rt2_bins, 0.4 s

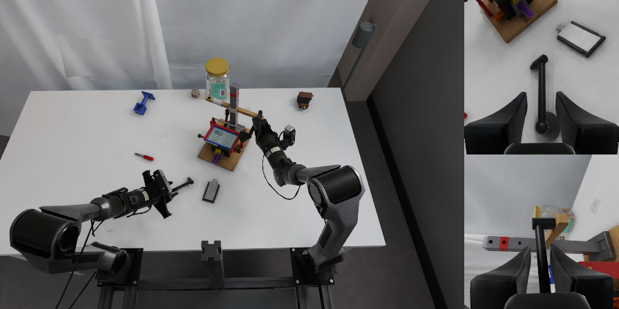R 430 -134 176, 93 34 -11, -7 -14 -99, 22. L 235 158 59, 51 -47 -72, -83 -48 -28, 34. Camera -142 -38 951, 50 -1 -87, -1 -100 1

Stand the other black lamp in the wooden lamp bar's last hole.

0 121 125 130 128 128 128 194 138 119 112 128 128 128 168
